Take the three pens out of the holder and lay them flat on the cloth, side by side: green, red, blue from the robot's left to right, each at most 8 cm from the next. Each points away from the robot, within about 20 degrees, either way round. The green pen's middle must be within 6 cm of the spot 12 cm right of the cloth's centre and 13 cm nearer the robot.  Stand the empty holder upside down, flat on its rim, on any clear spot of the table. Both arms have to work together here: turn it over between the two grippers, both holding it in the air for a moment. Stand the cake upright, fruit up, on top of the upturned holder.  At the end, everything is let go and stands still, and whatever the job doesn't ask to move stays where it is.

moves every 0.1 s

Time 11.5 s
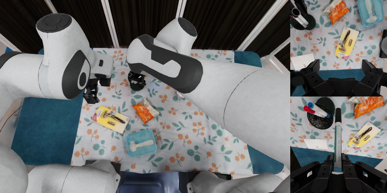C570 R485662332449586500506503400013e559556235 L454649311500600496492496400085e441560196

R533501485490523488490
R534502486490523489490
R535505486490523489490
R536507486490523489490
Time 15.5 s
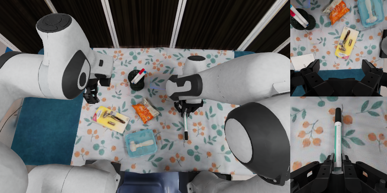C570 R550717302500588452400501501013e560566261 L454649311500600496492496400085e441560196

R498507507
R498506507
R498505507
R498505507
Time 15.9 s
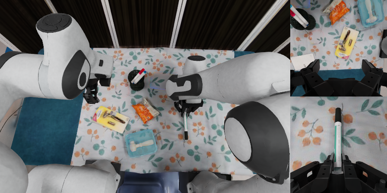C570 R550717303500588453400501501013e560566261 L454649311500600496492496400085e441560196

R498505506
R497504503
R496503501
R496501500
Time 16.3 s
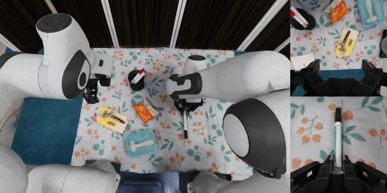C570 R550719304499588453400500502013e560567262 L454649311500600496492496400085e441560196

R497500500
R498499500
hold
hold
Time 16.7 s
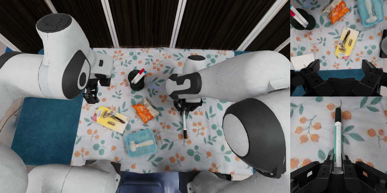C570 R549719304499588453400499502013e560567263 L454649311500600496492496400085e441560196

hold
hold
R501499499500500500523
R501499499500500500523
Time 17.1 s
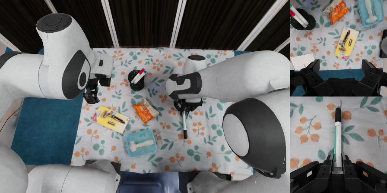C570 R549719304499588453400499502014e560567263 L454649311500600496492496400085e441560196

R501499499500500500521
R501499499500500500512
hold
hold
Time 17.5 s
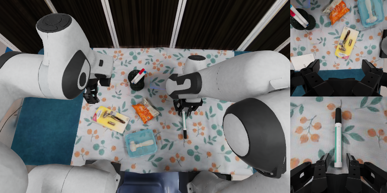C570 R550719304499588453400499502035e560567262 L454649311500600496492496400085e441560196

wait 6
R499476506501499500500
R498453512502499501500
R492444520507498507500
R487442525512496512500
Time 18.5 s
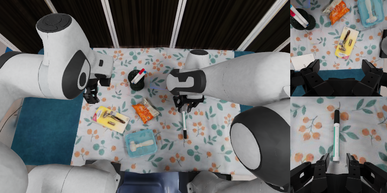C570 R548712307497590456400497501035e561564258 L454649311500600496492496400085e441560196

R484453524516495516500
R482466519517495517500
R481477516518495518500
R481484515518494517500
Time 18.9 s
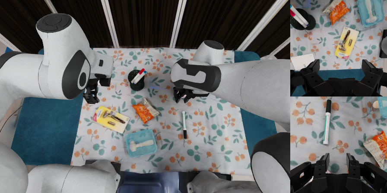C570 R543699316482594472402480494035e564559247 L454649311500600496492496400085e441560196

R481486516519494517500
R481485517519494517500
R480484518520494517500
R480483519520494517500
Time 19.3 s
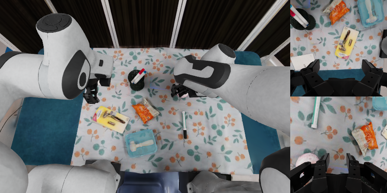C570 R536694324463592491409462482035e565557242 L454649311500600496492496400085e441560196

R480483519520494517500
R480483520520494517500
R480483520520494517500
R480483521520494517500
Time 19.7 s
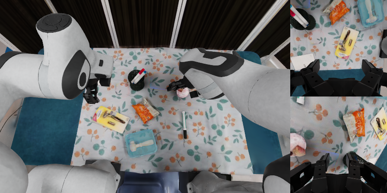C570 R530689330446584508419451468035e565556241 L454649311500600496492496400085e441560196

R480483521519494517500
R478482522519494517500
R475481523519493519500
R474481525519493520500
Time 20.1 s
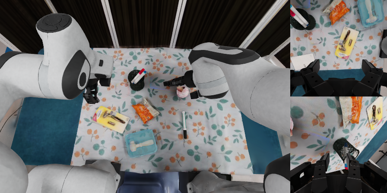C570 R525684336432570522429446454035e565557241 L454649311500600496492496400085e441560196

R469487530519493520500
R466494533518493519500
R471500527513494514500
R473510523507495509500
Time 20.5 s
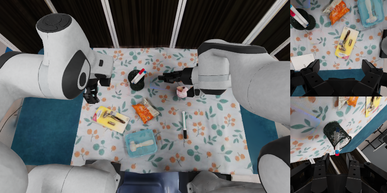C570 R518680342421555529440446441035e565558246 L454649311500600496492496400085e441560196

R474514520503497506500
R475514518502497504500
R476513516501498504500
R479512514501498503500
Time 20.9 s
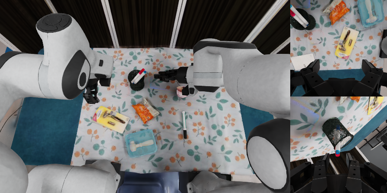C570 R513684346420552529442446439035e564561253 L454649311500600496492496400085e441560196

R481511512501498503500
R483509511
R483509510
R484508510
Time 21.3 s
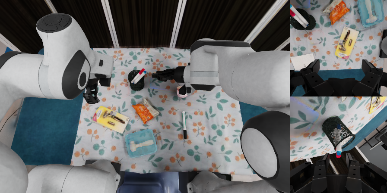C570 R511686348419551529443446438035e564563256 L454649311500600496492496400085e441560196

R484508509
R485507508
R487506507
R489505506
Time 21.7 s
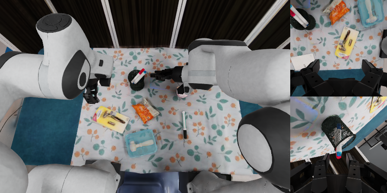C570 R509687349419550529444445438035e563564258 L454649311500600496492496400085e441560196

R491504505
R492503504
R492503504
R492503504
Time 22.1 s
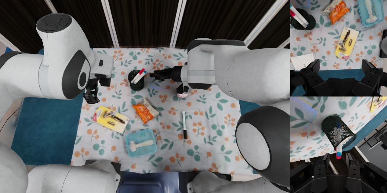C570 R508687350419550529444445438035e563564258 L454649311500600496492496400085e441560196

R494502503
R497501502
hold
hold
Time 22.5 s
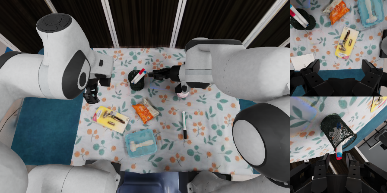C570 R507688351418550528445445438035e562565260 L454649311500600496492496400085e441560196

R501498499
R501498499
R501498499
R501498499
R501498499
R501498499
R501498499
R501499499
R491504501
R481509503
R472515506
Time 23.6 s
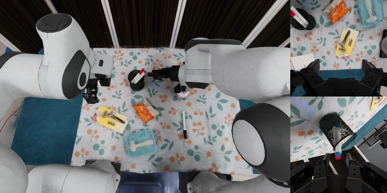C570 R505688351418549529445444438035e562566260 L454649311500600496492496400085e441560196

R466522509
R474521509
R484519508
R494514507500501497500
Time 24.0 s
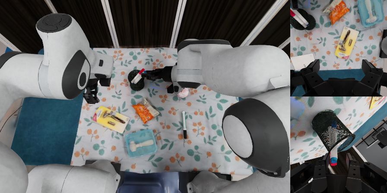C570 R498691352416547528447443437035e559568264 L454649311500600496492496400085e441560196

R498510506500501497500
R499508505500501497500
R499507504500501497500
R499506503500501497464
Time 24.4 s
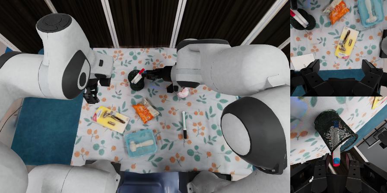C570 R498692353417548529446444438033e559569265 L454649311500600496492496400085e441560196

R498505502500500498464
R498503500500500499469
R498502500500500500478
R500501500500500500487
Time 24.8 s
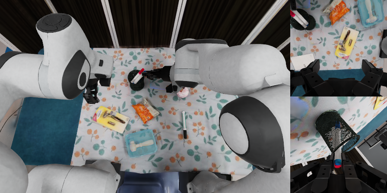C570 R497693353418549529445445438013e559569265 L454649311500600496492496400085e441560196

R500501499500500500487
R500501499500500500487
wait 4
R508482503
R517464506
R523442508
R528424509
R528411506
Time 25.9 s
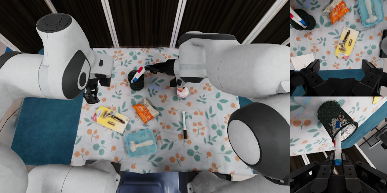C570 R502682358419550530444446437013e561566260 L454649311500600496492496400085e441560196

R520431499
R518431494
R513456488497499501490
R510473486496498501490
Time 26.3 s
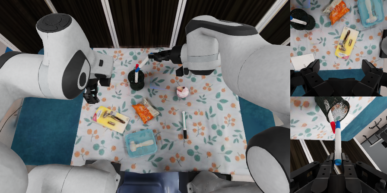C570 R505665361419550532443448437013e563560250 L454649311500600496492496400085e441560196

R508486485496498502490
R507494485496498502490
R506496487496498502490
R506494488496498502490
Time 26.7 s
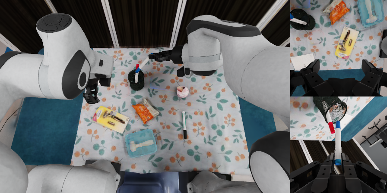C570 R506663359419550531443447437013e563559248 L454649311500600496492496400085e441560196

R506493491497499501490
R504492494
R502494496
R499497497
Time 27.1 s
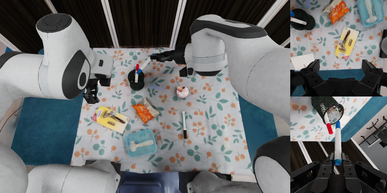C570 R508661357418550529445445438013e564558246 L454649311500600496492496400085e441560196

hold
R499502500
R499503501
R499502502
R499502502
R499502502
R499502502
R499502502
R499502502
R499502502
R510503494494500495490
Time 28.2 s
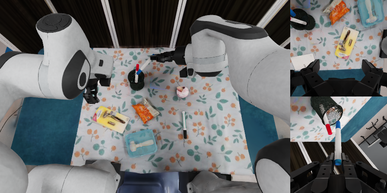C570 R508661356418550528445444438013e564558245 L454649311500600496492496400085e441560196

R521504487487500490490
R531503481482502486490
R537499479481504484490
R540497477481504483490
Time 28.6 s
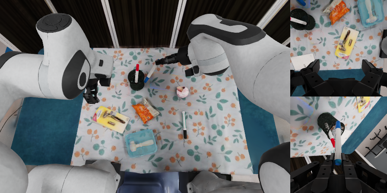C570 R515665351426565516437442448013e565557243 L454649311500600496492496400085e441560196

R540498474481505483490
R540501471480504483490
R539504468479504484490
R539508468478504484490
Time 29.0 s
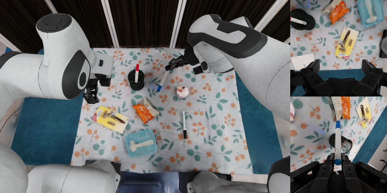C570 R526667344440580502426445461013e566556240 L454649311500600496492496400085e441560196

R539510469478504484490
R538514471479504484490
R537516473479503485490
R525510483485503490490
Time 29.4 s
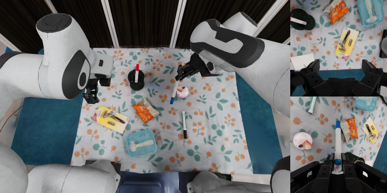C570 R538672334454588485416452474013e567556240 L454649311500600496492496400085e441560196

R524514486485503490490
R526518486484503488490
R521515489486502490490
R523518488485502490490
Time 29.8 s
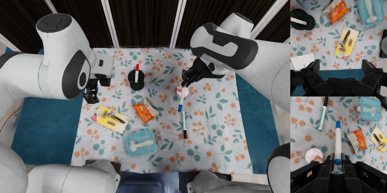C570 R545677328464589472411458483013e568557243 L454649311500600496492496400085e441560196

R527520486483502488490
R522516490486502490490
R524518489485502489490
R527520487484502488490
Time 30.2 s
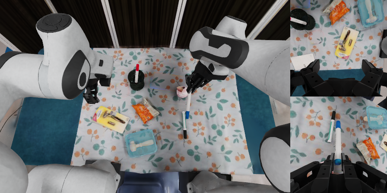C570 R552683322474587459406467489013e568559249 L454649311500600496492496400085e441560196

R522515490486502490490
R524518489485502489490
R526520487483502488490
R521515490486502490490
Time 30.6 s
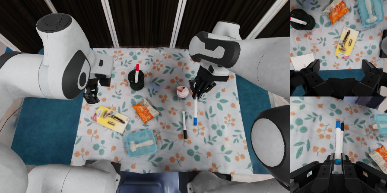C570 R560689317483582446403477495013e568563256 L454649311500600496492496400085e441560196

R523518489485502489490
R525520487484502488490
R520516490487502490490
R521520490486502490490
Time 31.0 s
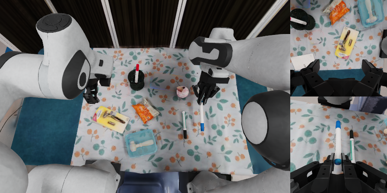C570 R567695311491575435401487499013e568567263 L454649311500600496492496400085e441560196

R523524488485501489490
R521523489486501489490
R517530492489501492490
R513532495493501494490
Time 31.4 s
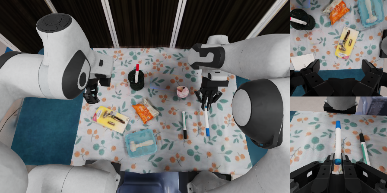C570 R573701307497567426400496501013e568572270 L454649311500600496492496400085e441560196

R510531497495501496490
R508529499497500497490
R506526502
R504519504
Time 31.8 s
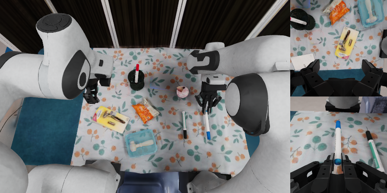C570 R576710304498563422400499501013e568578276 L454649311500600496492496400085e441560196

R502516505
R501513506
R501513506
R501513506
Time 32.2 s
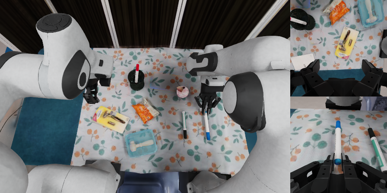C570 R577713304499563422400499501013e568580278 L454649311500600496492496400085e441560196

R501514506
R501514506
R501514505
R501511505
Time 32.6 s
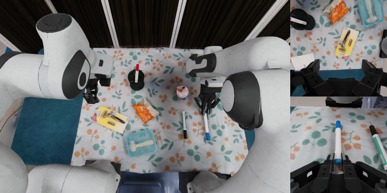C570 R577716304499563422400500501013e568582279 L454649311500600496492496400085e441560196

R501508506
R500505506
R500504506
R500504506
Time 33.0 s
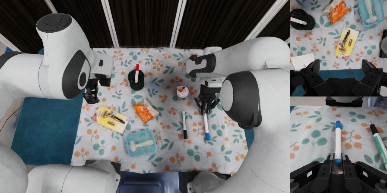C570 R577717304499563422400500501013e568582280 L454649311500600496492496400085e441560196

R500504506
R500503505
R499503503
R499502501
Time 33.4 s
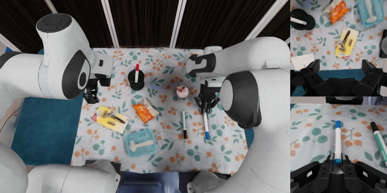C570 R577718305499564423400500501013e568583280 L454649311500600496492496400085e441560196

hold
hold
hold
R499500500500500500522
R499500500500501500522
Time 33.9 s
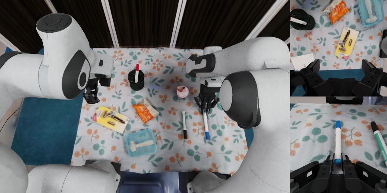C570 R577718305499564423400500501019e568583280 L454649311500600496492496400085e441560196

R499500500500501500521
R499500500500501501512
hold
hold
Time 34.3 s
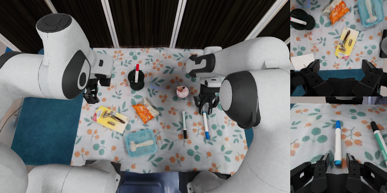C570 R577718305499564423400500501035e568583280 L454649311500600496492496400085e441560196

hold
hold
hold
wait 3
R499478510
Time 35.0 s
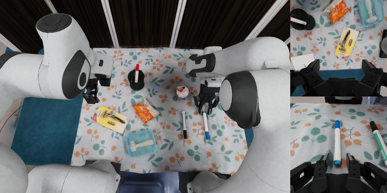C570 R577718305499564423400500502035e568582280 L454649311500600496492496400085e441560196

R497457521501499501500
R485447528508498504500
R473444530514497508500
R462452524519496510500
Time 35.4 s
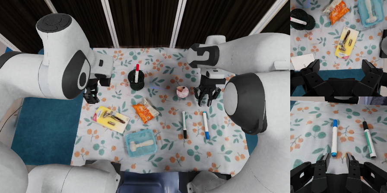C570 R573707315496571429400495500035e567578276 L454649311500600496492496400085e441560196

R456463517521495511500
R467478505516496508500
R468484501517495508500
R467487502519495509500
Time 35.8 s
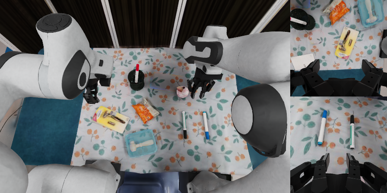C570 R562700323492582444401486494035e566570267 L454649311500600496492496400085e441560196

R475490500515496507500
R471486501516496508500
R467484504518496509500
R474486501515497507500
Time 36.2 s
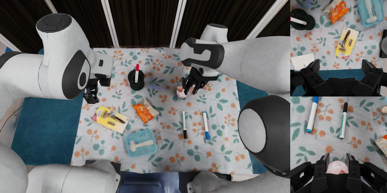C570 R554698327486590458403479488035e566565260 L454649311500600496492496400085e441560196

R470484502516496507500
R467483504519496508500
R473487501515496507500
R471485501517496507500
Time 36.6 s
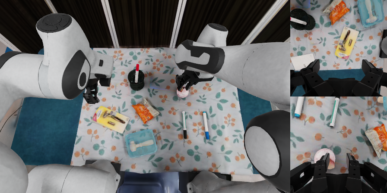C570 R545694332480594473405474482035e565562254 L454649311500600496492496400085e441560196

R467484504519495509500
R475487501515496507500
R472486502516496507500
R468484504519496508500
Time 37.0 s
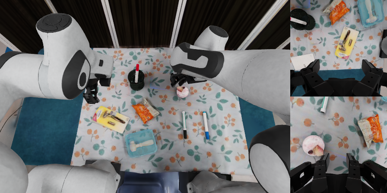C570 R536691336472595489408470474035e564560249 L454649311500600496492496400085e441560196

R475488501515496506500
R472486501516496507500
R468485504519495508500
R475487502515496506500
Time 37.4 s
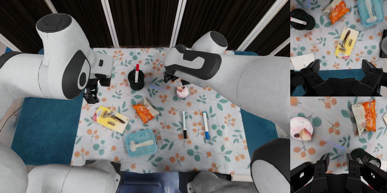C570 R527688341464593505412468466035e563558246 L454649311500600496492496400085e441560196

R472487503516496506500
R468485506519495507500
R476488503515496505500
R473487503516495505500
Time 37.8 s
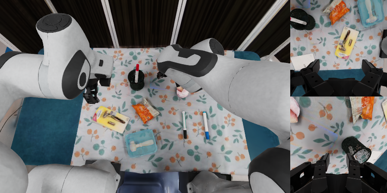C570 R519685345457589517415467459035e561558245 L454649311500600496492496400085e441560196

R469485506519495507500
R475488504515496505500
R470489507516496505500
R466490512516495506500
